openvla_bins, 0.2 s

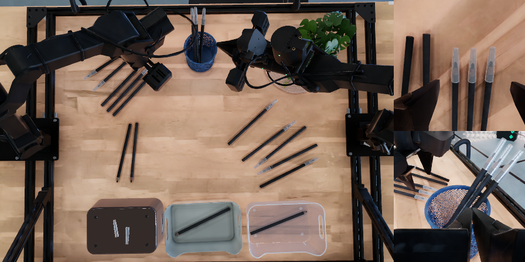R 60 -211 737, -85 -34 41, 39 -92 4, 0. L -149 -178 815, 0 4 100, 73 68 -3, 64. Camera 859, -1 -4 -100

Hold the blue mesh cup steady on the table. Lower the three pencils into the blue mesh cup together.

127 128 135 126 128 129 0 128 128 141 128 128 128 207
